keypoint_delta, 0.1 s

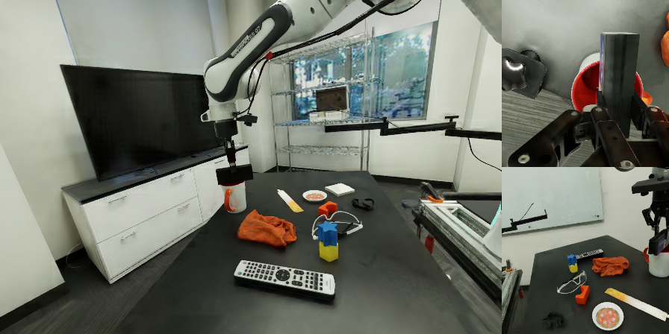R -87 197 681, 3 100 -1, 12 -1 -99, 28. Camera 360, -4 28 96, 99 12 0

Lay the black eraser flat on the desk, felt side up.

R501501499501499476494500532
